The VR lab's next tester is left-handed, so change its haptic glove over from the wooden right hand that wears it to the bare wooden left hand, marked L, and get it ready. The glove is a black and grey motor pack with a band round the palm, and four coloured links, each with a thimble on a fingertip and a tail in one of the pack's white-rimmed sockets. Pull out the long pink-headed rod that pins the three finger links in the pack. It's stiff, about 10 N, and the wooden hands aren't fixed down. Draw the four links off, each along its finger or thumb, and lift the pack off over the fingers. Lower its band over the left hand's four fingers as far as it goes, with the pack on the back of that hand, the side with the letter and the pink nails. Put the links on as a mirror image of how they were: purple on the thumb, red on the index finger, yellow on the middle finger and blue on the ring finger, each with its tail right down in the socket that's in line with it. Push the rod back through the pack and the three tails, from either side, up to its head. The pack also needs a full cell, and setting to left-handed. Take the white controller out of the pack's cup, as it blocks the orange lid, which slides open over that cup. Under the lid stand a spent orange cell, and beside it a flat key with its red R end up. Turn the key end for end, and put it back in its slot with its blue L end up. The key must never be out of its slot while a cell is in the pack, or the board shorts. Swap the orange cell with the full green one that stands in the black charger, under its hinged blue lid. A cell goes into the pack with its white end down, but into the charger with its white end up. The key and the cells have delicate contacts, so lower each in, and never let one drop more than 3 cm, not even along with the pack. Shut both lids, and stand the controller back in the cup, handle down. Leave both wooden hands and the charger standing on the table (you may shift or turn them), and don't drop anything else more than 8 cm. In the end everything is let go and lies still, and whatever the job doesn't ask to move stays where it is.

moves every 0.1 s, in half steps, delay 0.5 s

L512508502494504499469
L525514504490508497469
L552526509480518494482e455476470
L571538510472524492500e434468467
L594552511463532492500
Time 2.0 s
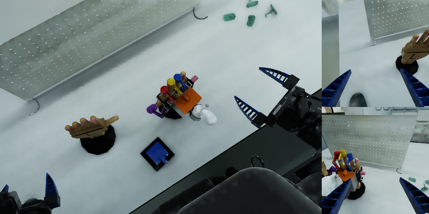C579 R557699312428524565567499574102e618661203 L412706247476559577596503528102e472695157

L603556514463536489500
L606550522477540492500e438480506
L605552519488540493500e459480496
L610556515501542494500
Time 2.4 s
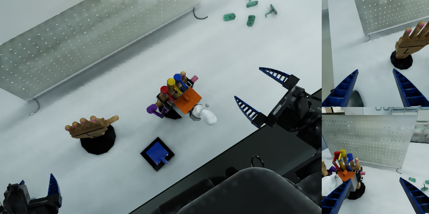C579 R557699312428524565567499574102e618661203 L421711248487570570598501517072e465693155

L611552518514544494500
L611554516520544492500e520488470
L610554515520544492500e508490480
L608558509515546492500
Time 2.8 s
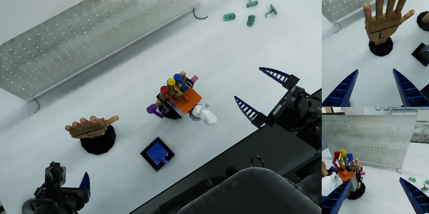C579 R557699312428524565567499574102e618661203 L443722252508582556599496491072e456689154

L610558515516546491500
L594550518514540491500
L585544515511536492500
L559530513507526495500
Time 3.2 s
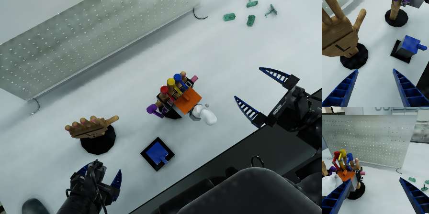C579 R557699312428524565567499574102e618661203 L465732257530573561590498457072e457688152

L540520510505516496500
L519508508503508499500
L507502504
hold
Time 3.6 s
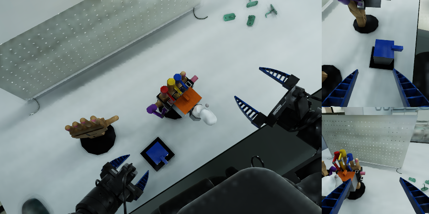C579 R557699312428524565567499574102e618661203 L485743259552565555573500431072e457690155

hold
hold
L503504504
L505508507
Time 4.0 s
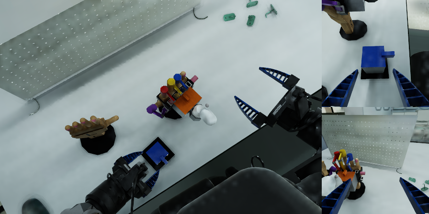C579 R557699312428524565567499574102e618661203 L490746260557563552568500426072e457692159

L512518515
L516524522
L521528525
L521528525
L519522519
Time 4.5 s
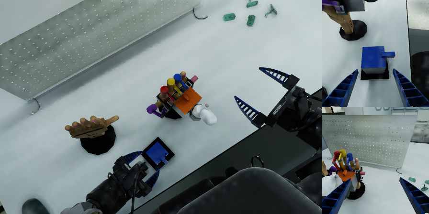C579 R557699312428524565567499574102e618661203 L491747261557563552568500426072e457693160

L515518515
L509512509
L505506507
L502502505
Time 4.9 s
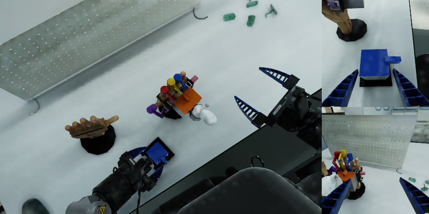C579 R557699312428524565567499574102e618661203 L495752265557563552568500426072e459695164

hold
hold
hold
L498502499500498500492
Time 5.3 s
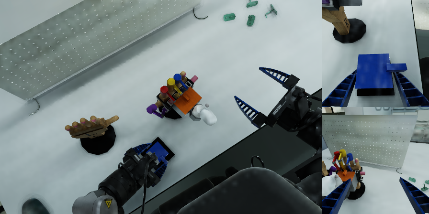C579 R557699312428524565567499574102e618661203 L497754268557563552568500426072e461697167

L500500500500498500492
L501500498500500500484
L501500498500500500484
L501500498500500500484
L501500498500500500484
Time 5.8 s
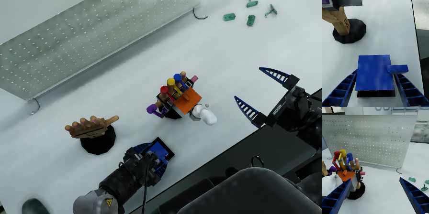C579 R557699312428524565567499574102e618661203 L497754268557563553568500426069e461697167

L501500498500500500484
L501500498500500500492
L501500498500500500492
L500500500500500500492
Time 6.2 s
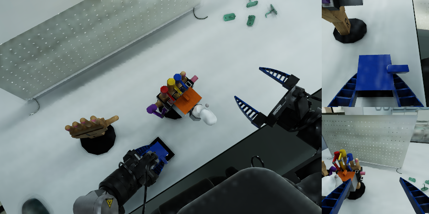C579 R557699312428524565567499574102e618661203 L497755268557563553568500427052e461697167

hold
hold
hold
R497506496504492502460 L498494499
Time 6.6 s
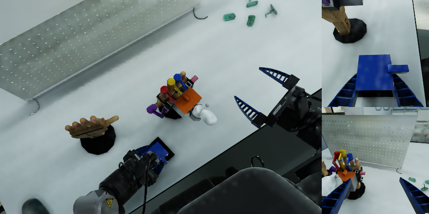C579 R557699312428524565567499574102e618661203 L497755268557563553568500427052e461697167

R495512493509482505460 L498490499
R492522489516466508467 L482478495
R488530485524454510486e513560579 L465468493503498499490
R486540484527444512495 L431466484505496498490
R482546479528438515500 L408466477506496497490
R466542480516440513500 L385472469504494497490
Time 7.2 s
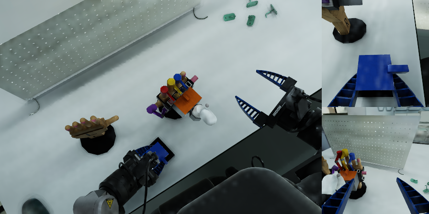C579 R556700310423521560561498579070e619664207 L497754267557564552568500427052e460696166

R450538478505444507500 L379476468504494497490
R437532474490454497500e515498609 L375486466501494498490
R430530474476462490500e517484593 L375490466500494500490
R446528474475472487500 L374496470500494500490
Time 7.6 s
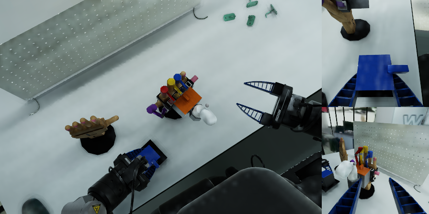C579 R553707304404505527526484595056e620674224 L485748264557562554569501427052e455693162

R461520484482484491500 L373500476499492502490
R481510492491492495500 L375510479496492503490
R494502499e512484520 L380514482498492504490
Re516480517 L404518490499492502490
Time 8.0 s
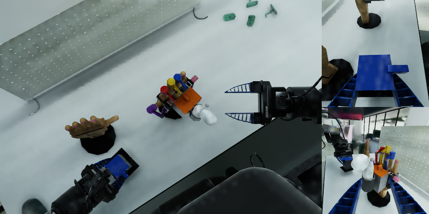C579 R542714298400505493493491599056e622679245 L461746255556560556571500429052e446687159

R502504496 L424520494499492502490
L459518501
L479514505
L495506509
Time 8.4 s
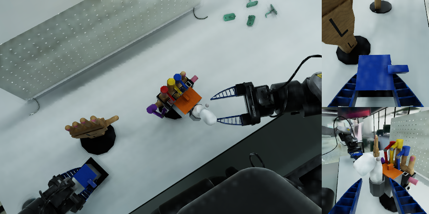C579 R537716297401507486486499599056e623678253 L437749249553563557574499432052e439684161

Re512484511 L498500508e487490502
Re512484511 L497498505e488490501
R502504496
hold
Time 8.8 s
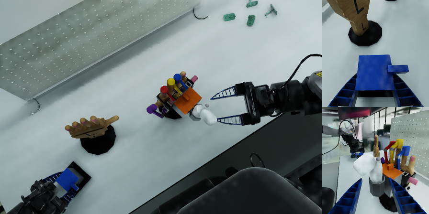C579 R537717296401508485485500599056e624675255 L427754248550564558576500435052e436683166

hold
hold
R491502500 L497500501500500500520
R483504498 L499500502500500500520
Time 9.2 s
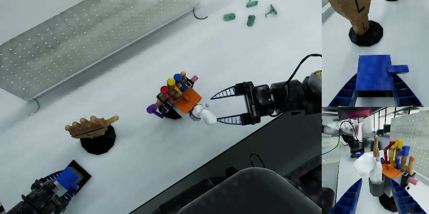C579 R537717296401508485485500599056e625674256 L427754248551563559576500435052e435682167

R466504496 L500498500500500500514
R453506495 L498498499
R451504494 L491490491
R456502493 L486484484
R471500496 L480476474
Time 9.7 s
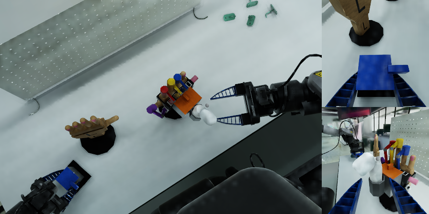C579 R536717296401509485485500599056e625675256 L426754248551563559576500435069e435682167

R481500497 L478472468e482468475
R489500499 L480476474e483468477
R495498497 L489488478
L498494490
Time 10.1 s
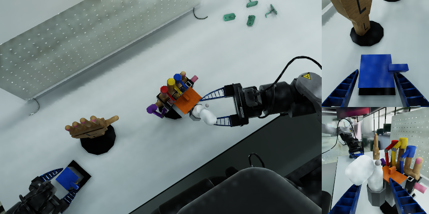C579 R527719296401509486485500599056e623677256 L425752247551563559576500435070e434681166

L500498496
hold
hold
hold
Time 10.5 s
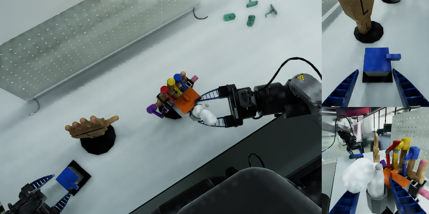C579 R525719295401508485485500599056e622678257 L421748242550563559576500435070e431677163

R499500502500500500494
R499500502500500500494
R500500500500500500488
R499500502500500500488
R499500502500500500488
R500500500500500500488
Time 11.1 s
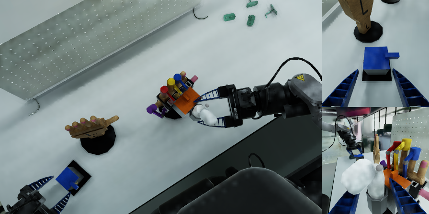C579 R525718295401508485485500599054e622678256 L421747242551563559576500435070e431676162

R500500500500500500488
R500500500500500500488
R500500500500500500494
R500500500500500500494
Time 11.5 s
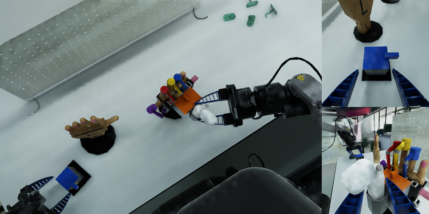C579 R525718295401508485485500599039e622678256 L421747242551563559576500435070e431676162

R500500500500500500494
R500500500500500500504
hold
hold
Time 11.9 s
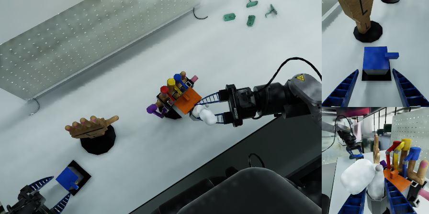C579 R525718295401508485485500599035e622678256 L421747242551563559576500435070e431676162

R500492500 L504486502507500499496
R500482500 L507472504514500499500
R500464500 L516446508527500496500
R500450500 L523424512537500495500
R502436501 L531410514541500495500
R502430501 L537402515544502494500e528500465
R511442508506502492500 L556420518531504489500e520498474
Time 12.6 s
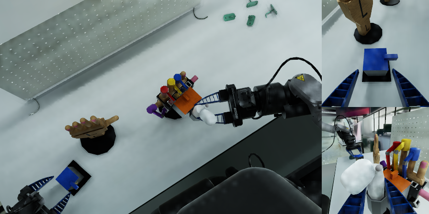C579 R525717295401508485485500599035e623677256 L421744242551560562576503435067e432676160

R522458518510502485500 L570444521516508486500
R542490536515504472500 L593470529502512483500
R554518551518506462500 L605488533490516481500
R566544564515508454500 L608500539485516485500
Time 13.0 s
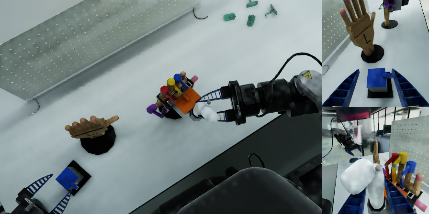C579 R525705295401508486486500599035e628671256 L428726246554537576575519437067e437677155

R572560570512508447500 L606500547485514490500
R574568570510508447500 L600502559487510495500
R573568572508508446500 L592504569488506501500
R574570570507510445500 L586506581490502506500
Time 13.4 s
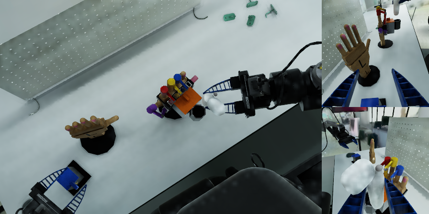C579 R532703303404528491489494599035e634659259 L446719251564528572572511431067e440678153

R571568571508508446500e478434572 L581508590493500510500
R572568570510504447500e467450571 L579506594493500512500
R569564575514502448500 L580506592493498512500
R570562578517498450500 L573502584494500511500e508530583
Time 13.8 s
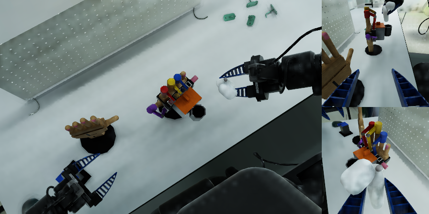C579 R547717317422562500493491599035e636644269 L466720262569533564568499427067e438681158

R568560577521496452500 L566502573494500511500e518532582
R565560575522494453500 L544500557496498507500
R559560572523490456500 L532498537500500504500
R548560559519492465500 L513500518
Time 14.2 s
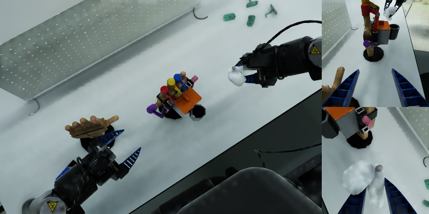C579 R563732332452587509494486599035e631635282 L481723280565544562570498429067e437685171

R538562545514494473500 L505498507
R522556527508496484500
R510552512504500493500
R503538506
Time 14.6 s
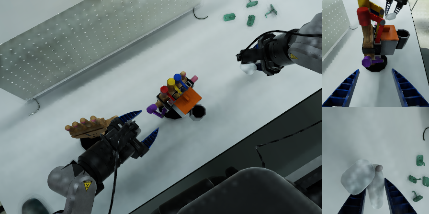C579 R579745348485596523482474595035e625641289 L491724291562549561571500429067e438689182

R499530502
R500516504
R499508502
R500502504
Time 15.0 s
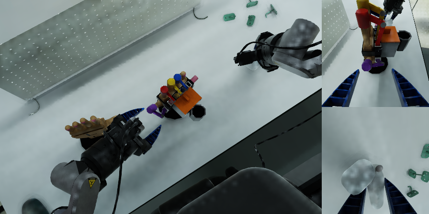C579 R585757354497595530476470592035e621652290 L492724292562549561570500429067e439690184

hold
hold
hold
hold
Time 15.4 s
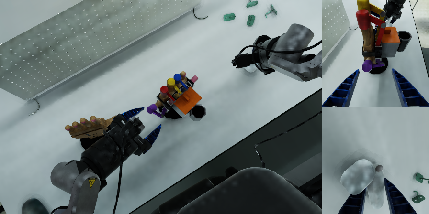C579 R585761354497595530476470592035e619656290 L492724292562549561570500429067e439690184

hold
hold
hold
R500498500500498500517 L503504504
R500498500500500500517 L507508508
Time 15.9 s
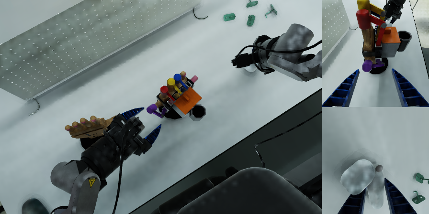C579 R585762354497595530476470592035e619656290 L492724292562549561570500429067e439690184

R501498498500500500512 L512510515
R501496498 L517514520499500502500
R503484499 L519514519
R504474500 L518512516
R504462500 L511508513
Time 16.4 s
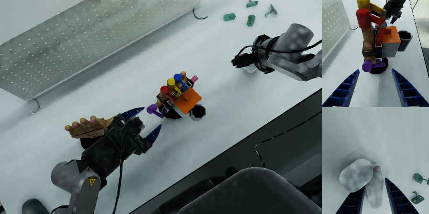C579 R584762354497595530475470592049e619656290 L492725293562550561571500429067e440690186

R504456497 L505504507
R503462499
R504474497
R504488497
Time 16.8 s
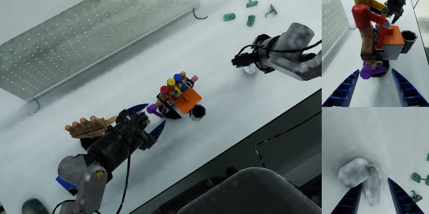C579 R584759354497595530475470592051e620654290 L496728297561550561571500429067e442691189

R504496497
R504500497
R504500497
R504500497
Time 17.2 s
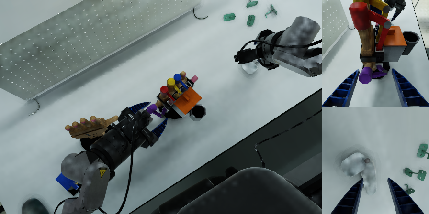C579 R584751354497595531475470592051e622649290 L497728297561550561571500429067e442692190

R504500497
R504500497
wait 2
L500500500500500500495
L500500500500500500495
L500500500500500500493
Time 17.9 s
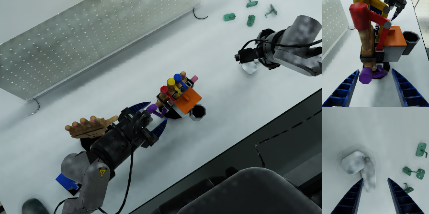C579 R584751354497595530475470592051e622648290 L497728298561550561571500429067e442692190

L500500500500500500493
L500500500500500500493
L500500500500500500493
L500500500499500502493
L500500500499500502493
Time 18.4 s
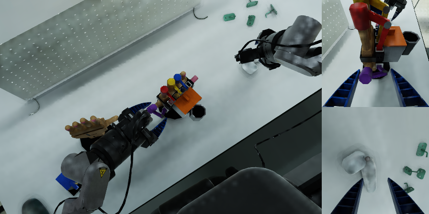C579 R585751354497595530475470592051e622648290 L497728298561550561571500429061e442692190

L500500500500500500495
L501500498500500500495
L501500498500500500506
hold
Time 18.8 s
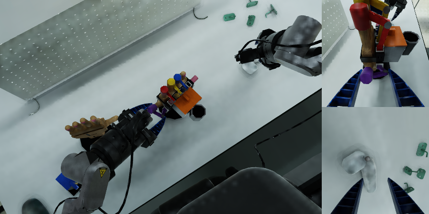C579 R585751354497595530475470592051e622648290 L496728298561551561571500429053e442692190

hold
hold
L499498497
L497496496
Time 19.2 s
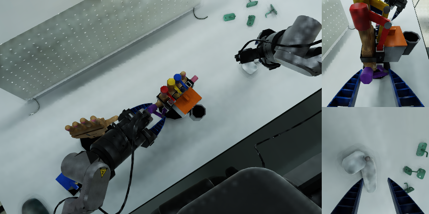C579 R585751354497595530475470592051e622648290 L497728298561551561571501429053e442692190

L493488492
L489482487
L481474481
L476468476
L468478467491502509500
L462494457483504516500
L448516448477510531500
L441536440469512542500
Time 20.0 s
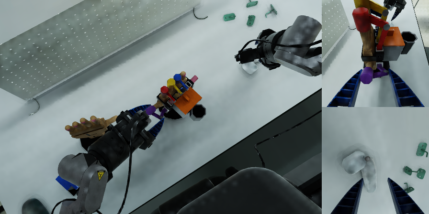C579 R585751354497595530475470592051e622648290 L494725295561551561570501429053e440690188

L439544443466514548500
L440544446469516549500
L453540457468514553500
L467536464463512553500
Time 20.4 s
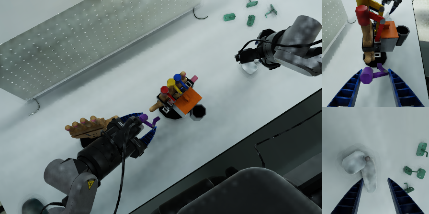C579 R585751354497595530475470592051e622648290 L487724286556564552568500427053e433685187

L487532477461514552500e496436640
L494534481458512555500e502388673
L489536487468512549500
L488540493479510536500
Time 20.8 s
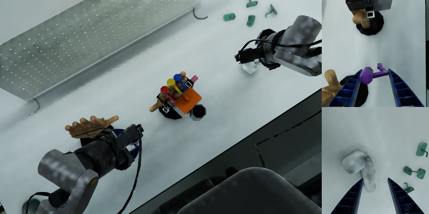C579 R585751354497595530475470592051e622648290 L474735274531591527561503421053e427676199

L495546493486504518500
L496542500495500506500e517488527
L501534503e511484522
L503524506
